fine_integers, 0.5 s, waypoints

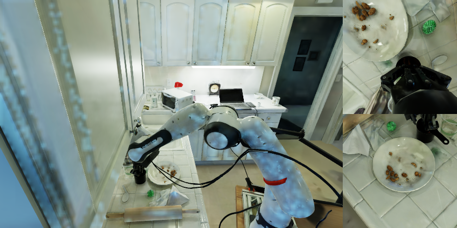R 687 -96 41, 0 0 -100, 16 99 0, 8. Camera 286 568 792, 27 -87 -41, -96 -29 0
68716,-9590,4128,-2579,-31297,43,795

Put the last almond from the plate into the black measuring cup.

68468,-9649,4298,-2565,-31320,85,14
